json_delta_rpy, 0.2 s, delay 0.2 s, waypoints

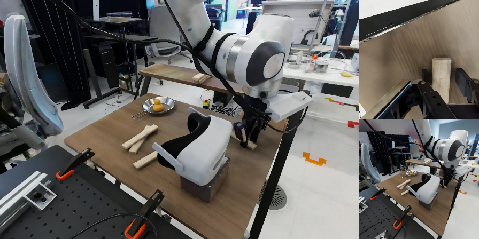R 677 -203 16, 0 0 -100, -94 33 0, 40. Camera 196 -318 404, 65 52 -55, 60 -80 -4

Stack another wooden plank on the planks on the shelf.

{"arm": {"position": {"x": 1.6, "y": 1.2, "z": 0.0}, "rotation": {"roll": -0.2, "pitch": 0.2, "yaw": -0.2}, "grip": 0.00}}
